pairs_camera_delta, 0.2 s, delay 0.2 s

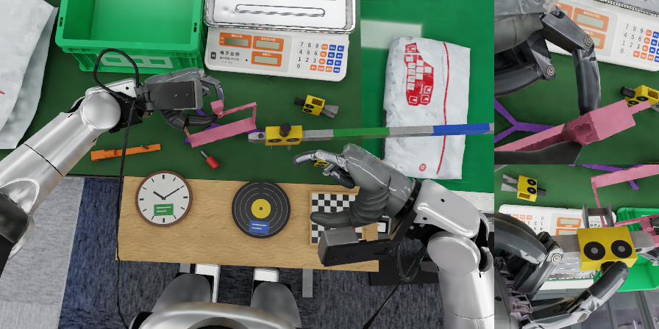R 90 33 581, -72 17 67, -32 -94 -10, 73, tips 78 110 125, 71 168 132, 26 100 80, 22 99 84, 8 124 87. L -51 -97 730, 77 49 41, -46 87 -17, 15, tips 38 -137 105, 22 -132 143, -11 -109 87, -17 -112 85, -26 -133 88. Camera 908, 0 -20 -98

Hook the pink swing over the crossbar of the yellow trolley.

R: position x=+16 y=+12 z=+28 rotation rx=+4.6 ry=+0.1 rz=+3.6 grip=-1 thumb thumb_x=+0 thumb_y=+0 thumb_z=+0 index index_x=+0 index_y=+1 index_z=+0 | L: position x=+56 y=+15 z=-11 rotation rx=-0.3 ry=+1.5 rz=+7.3 grip=-15 thumb thumb_x=+0 thumb_y=+0 thumb_z=+0 index index_x=+0 index_y=+0 index_z=+0
